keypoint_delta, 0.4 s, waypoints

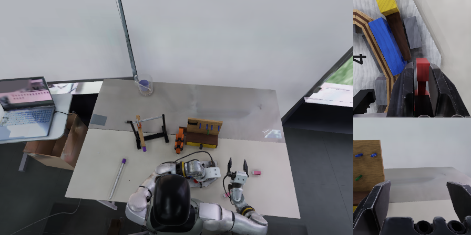R 295 988 341, 16 -9 98, 99 0 -16, 61. L 148 1093 278, 31 95 4, 9 1 -100, 12. Camera 1136, 0 86 51, 100 0 0

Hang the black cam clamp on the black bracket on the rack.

R500500500505500499496499501 L500497498499500514501500490
